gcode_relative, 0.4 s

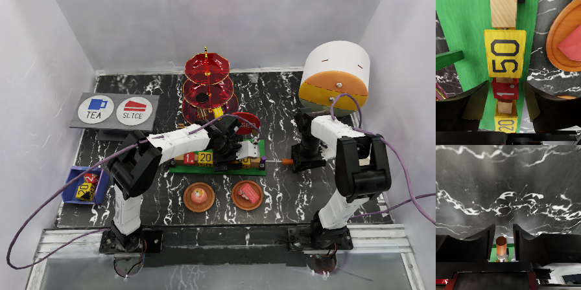R 253 -267 28, -9 -16 -98, -100 2 9, 36. L 272 -11 36, 7 -39 -92, -100 3 -9, 65. Camera -189 3 940, 51 1 -86, -1 -100 -2

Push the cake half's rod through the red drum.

T1 G91 G1 X-0.5 Y-2.2 Z-2.3 A-0.1 B0.8 C0.1 S36.2
T2 G91 G1 X0.4 Y0.5 Z-0.8 A0.0 B0.0 C0.0 S56.2
